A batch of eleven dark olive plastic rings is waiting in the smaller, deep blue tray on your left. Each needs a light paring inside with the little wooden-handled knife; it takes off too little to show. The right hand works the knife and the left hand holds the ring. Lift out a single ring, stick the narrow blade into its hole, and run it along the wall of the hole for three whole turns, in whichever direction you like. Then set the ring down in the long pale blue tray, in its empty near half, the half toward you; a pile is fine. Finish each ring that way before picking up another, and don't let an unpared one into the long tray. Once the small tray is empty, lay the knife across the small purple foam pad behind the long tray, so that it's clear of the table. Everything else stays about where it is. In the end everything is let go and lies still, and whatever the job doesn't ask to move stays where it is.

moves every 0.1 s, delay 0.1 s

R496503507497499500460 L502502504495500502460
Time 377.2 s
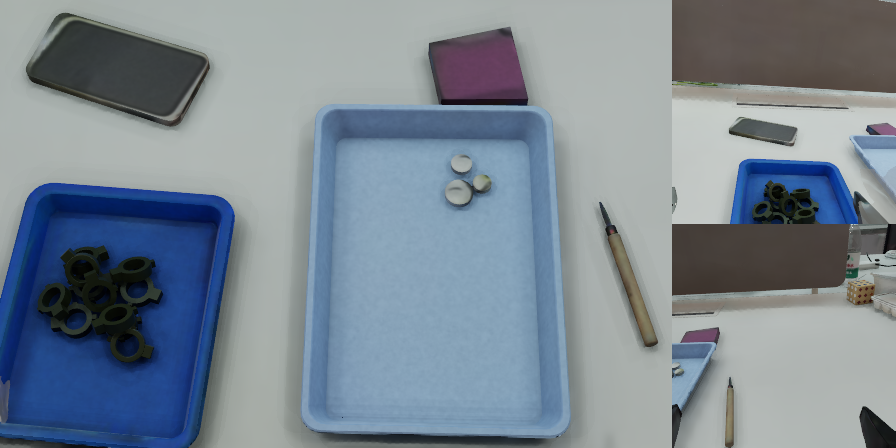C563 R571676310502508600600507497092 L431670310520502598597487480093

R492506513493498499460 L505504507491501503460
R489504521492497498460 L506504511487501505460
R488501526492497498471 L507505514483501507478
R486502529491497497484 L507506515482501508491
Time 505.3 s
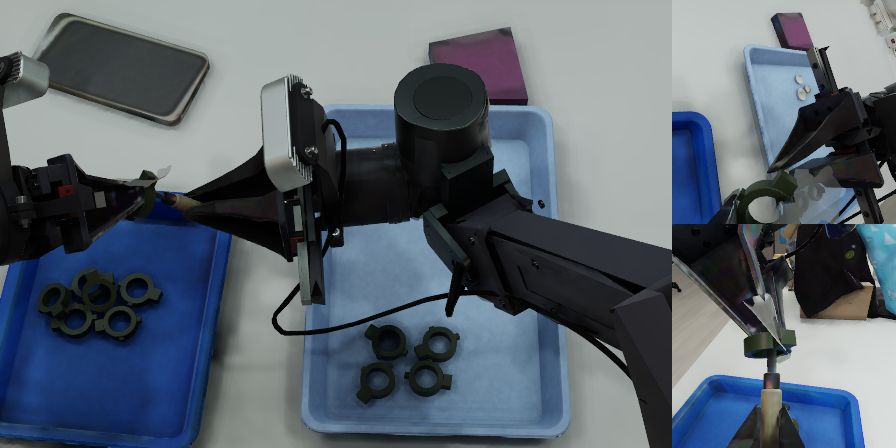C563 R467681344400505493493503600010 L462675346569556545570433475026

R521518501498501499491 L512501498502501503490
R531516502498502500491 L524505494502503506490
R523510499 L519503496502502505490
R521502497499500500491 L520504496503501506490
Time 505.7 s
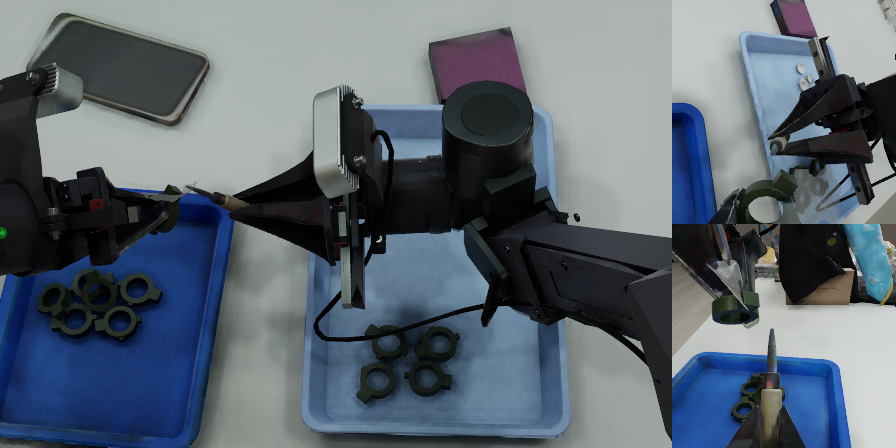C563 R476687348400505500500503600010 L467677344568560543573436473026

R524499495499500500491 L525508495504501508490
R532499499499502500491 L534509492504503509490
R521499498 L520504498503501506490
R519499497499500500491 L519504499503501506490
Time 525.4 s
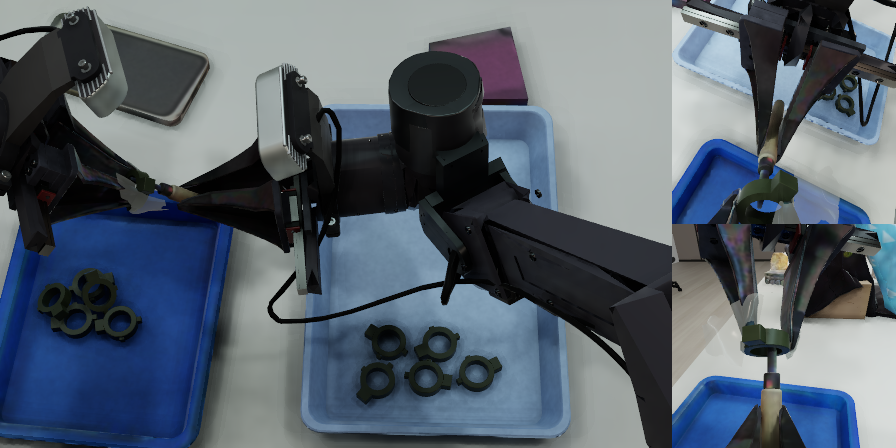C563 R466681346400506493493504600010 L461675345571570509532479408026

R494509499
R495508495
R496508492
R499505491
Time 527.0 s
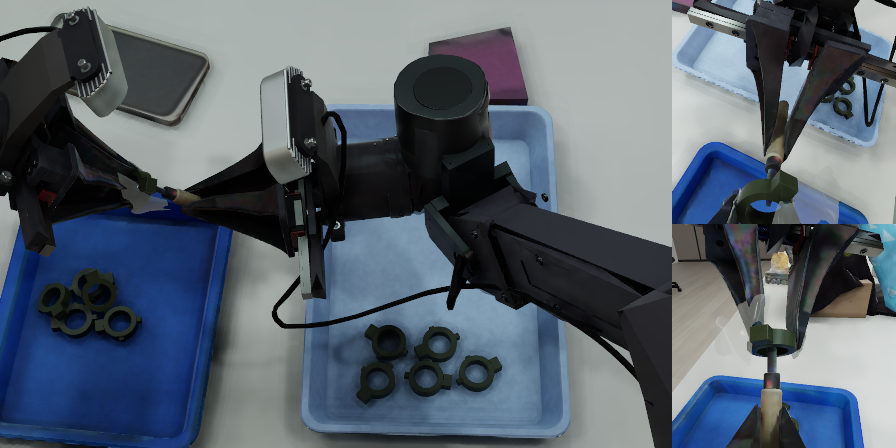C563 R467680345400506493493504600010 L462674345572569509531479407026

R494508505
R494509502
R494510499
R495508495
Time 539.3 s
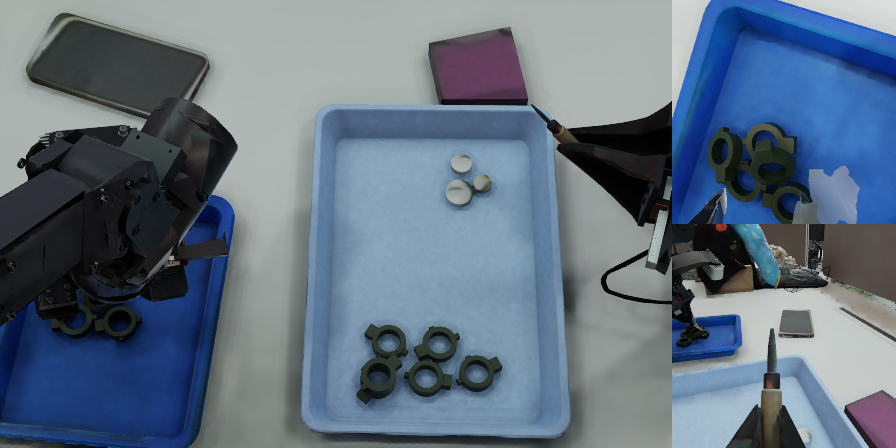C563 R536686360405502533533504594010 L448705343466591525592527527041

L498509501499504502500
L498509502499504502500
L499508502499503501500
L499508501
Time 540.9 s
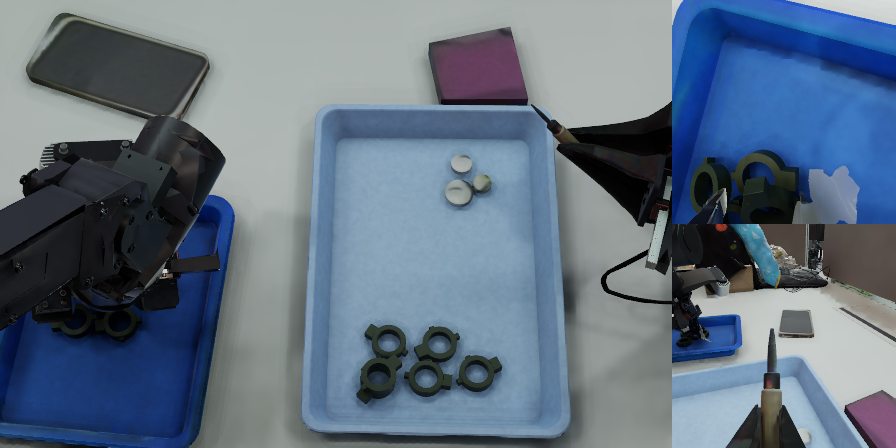C563 R536686360405502533533504594010 L445712345465590527593529523041

L501503499
L501503499
L501502499
hold
hold
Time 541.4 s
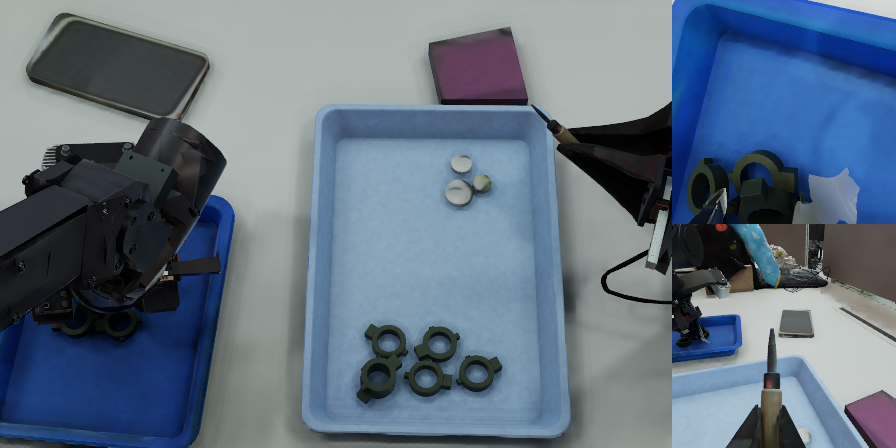C563 R536686360405502533533504594010 L445713345465590526593530522041

hold
L500500500500501500460
L500500500500501500460
L500500500500500500474
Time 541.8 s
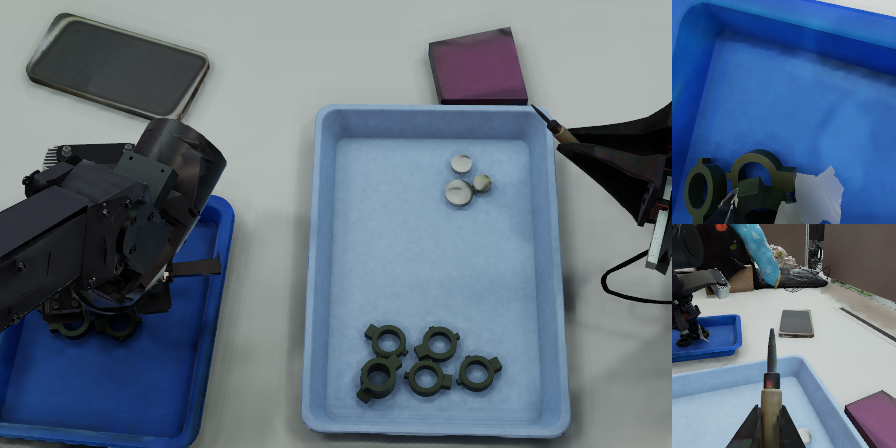C563 R536686360405502533533504594010 L445713345465590526593530522027

L500500500500500500474
L500500500500500500474
L502488499
L505477497500501500490
L505474497500508496490
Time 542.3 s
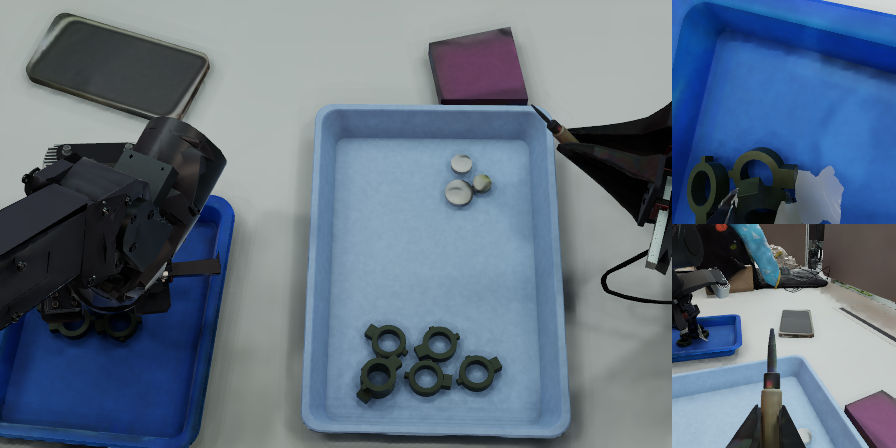C563 R536686360405502533533504594010 L445712344465590525593530521027

L506477498499513492490
L507482499498517490490
L506484501498518490490
L507483501498518489490
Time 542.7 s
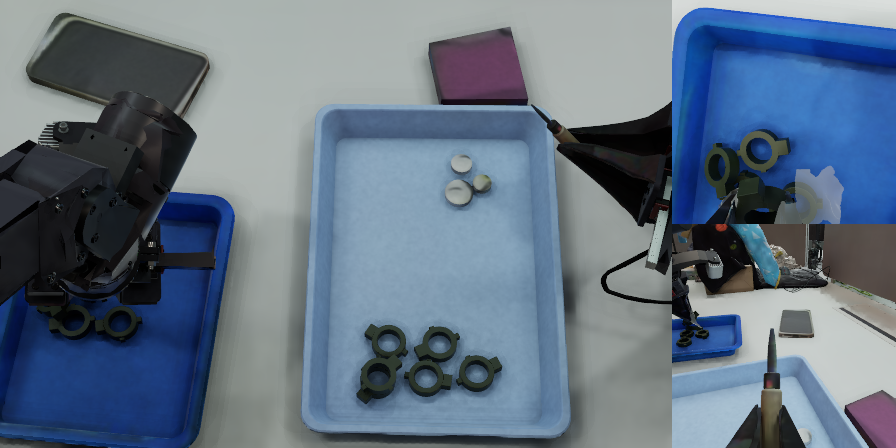C563 R536686360405502533533504594010 L448704344479593529598520506027

L509483501498518489490
L509483501498518489490
L509482501498519490490
R487501498500498500491 L509481501498519490490
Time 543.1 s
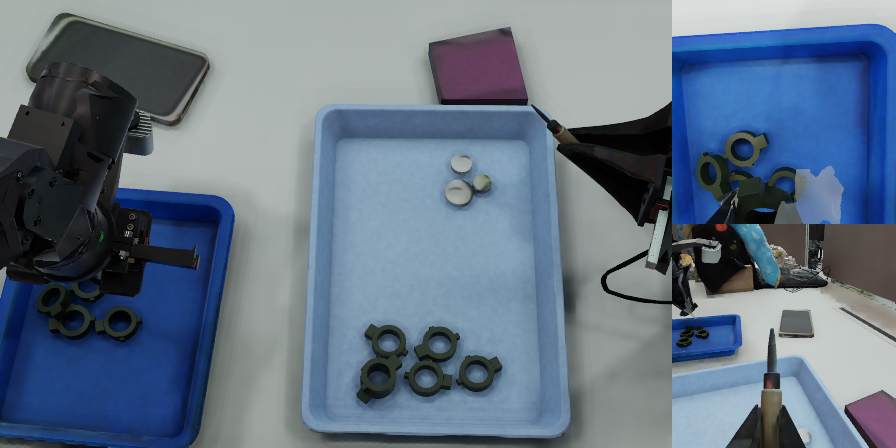C563 R536686360405502533533504594010 L451698344498596528599506484027

R474501495500495500491 L510481500498519489490
R464502493500494500491 L509483500498516490490
R463503493500494500491 L508485499499514491490
R465503494500495499491 L508486499499513492490
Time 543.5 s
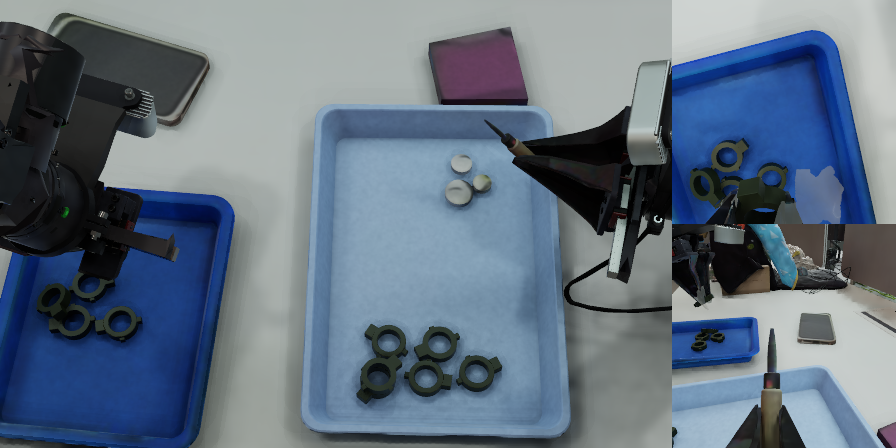C563 R526686357403502525525504597010 L453692344516596524593494464027

R465503494500494499491 L507487499498513493490
R465502495500494500491 L507488500498513493490
R465502494500495500491 L507490499498513492490
R465502494500495500491 L508489499498513492490
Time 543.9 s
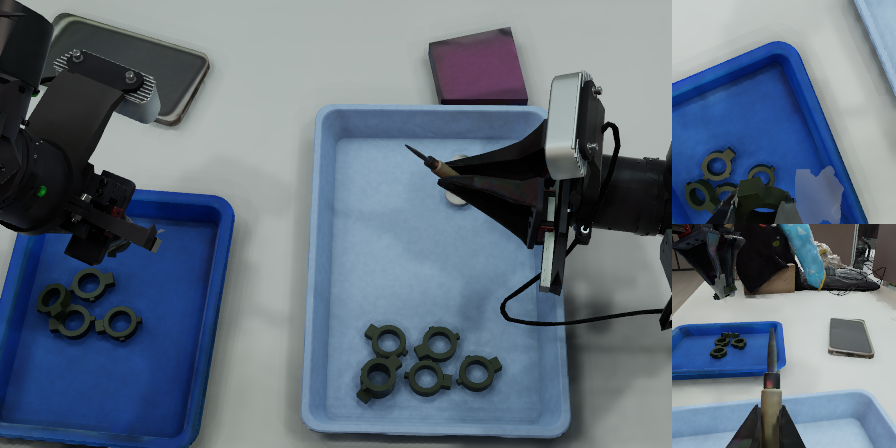C563 R512688353401503516516504599010 L455687345528594520586485451027

R464501494500494499491 L508488499498513492490
R464502495500494499491 L508489499498512492490
R464503494500494500491 L508489498498512492490
R464504494500494500491 L508488498498513491490
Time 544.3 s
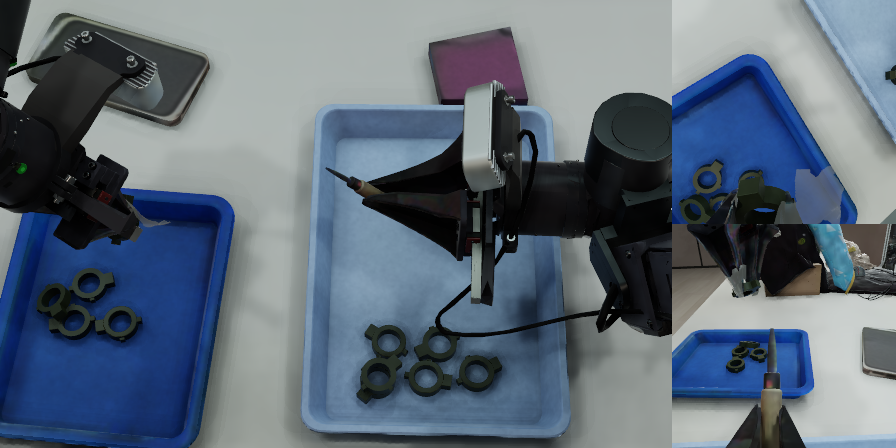C563 R498689350400504507507504600010 L458684345538591513576477439027

R465502494500494500491 L508487498498513491490
R465500494500495499491 L507488498497512492490
R468500495500496499491 L507489497497511492490
R473501496500496500491 L507491497498510493490
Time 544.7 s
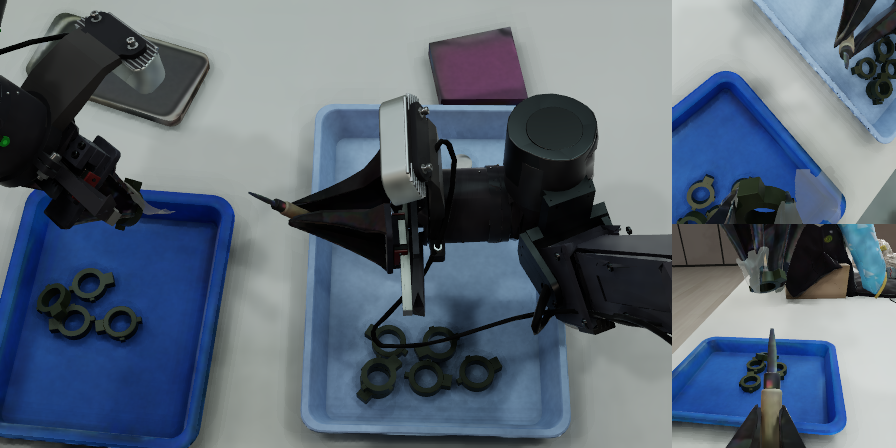C563 R484690346400504498499505600010 L459680346547588505564469430027

R479501498500497500491 L506492497498508494490
R487500499 L505493497499506495490
R489496500501499500491 L504494497499505495490
R490494500 L504494498499504496490
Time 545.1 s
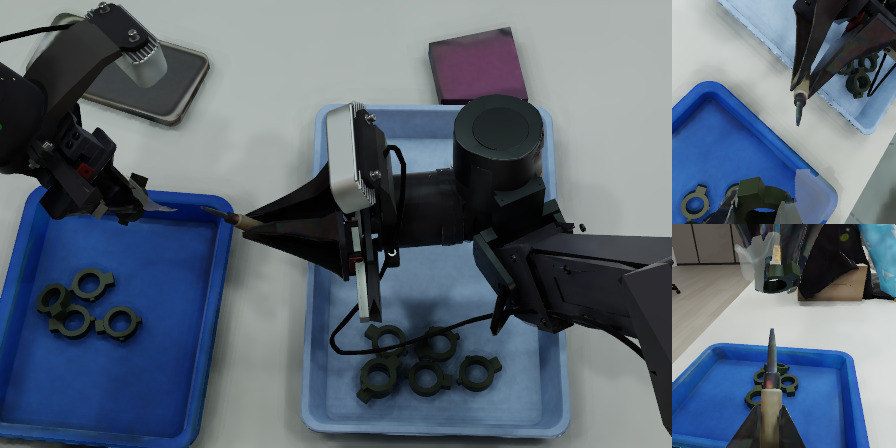C563 R477690345400504494494505600010 L461678345552585500556466425027

R490494500 L505494499498504496490
R491495500 L504495498498503496490
R493494501 L504495497499503496490
R493494501 L504495498499503496490
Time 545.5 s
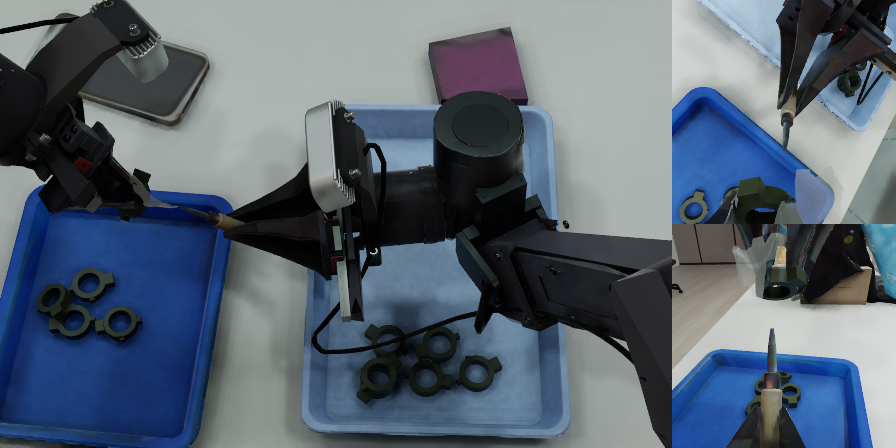C563 R474689344400505493493505600010 L461676345554584497552464423027

R493493501 L504494499499503496490
R494493501 L504496498499502496490
R496495501 L503496498499501497490
R498495501 L503497498
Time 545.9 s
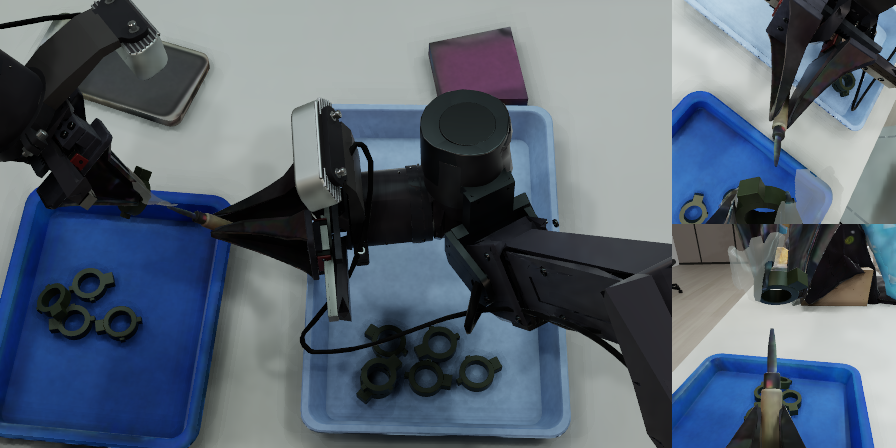C563 R472688344400505493493505600010 L461676345555583495549463421027

R499495501 L503497498
R499495501 L503497498
R499495501 L503497498
R499496501 L502498499
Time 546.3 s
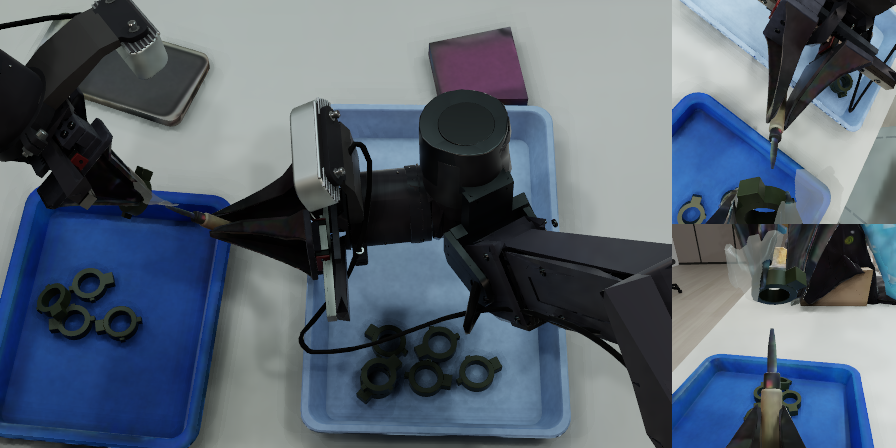C563 R471688344400505493494505600010 L462675345556583495549462421027

R499496501
R500496501
R500497500
hold
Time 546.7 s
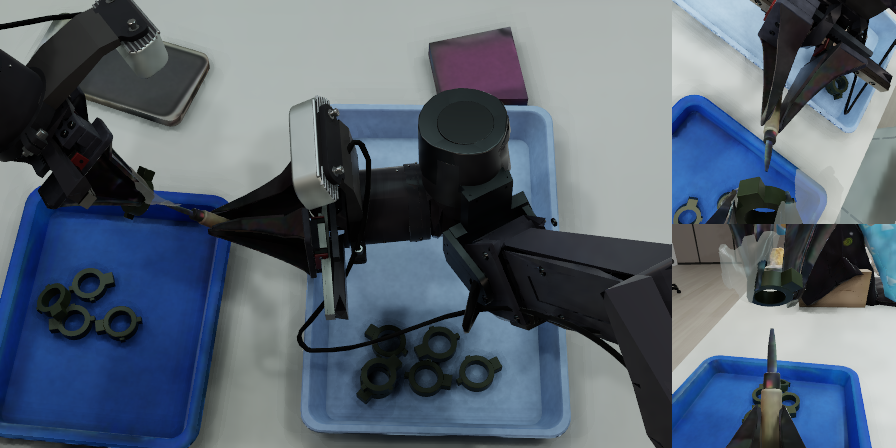C563 R471688344400505494494504600010 L462675345557582494548461422027

hold
hold
R497496499
R495493498
R491490498
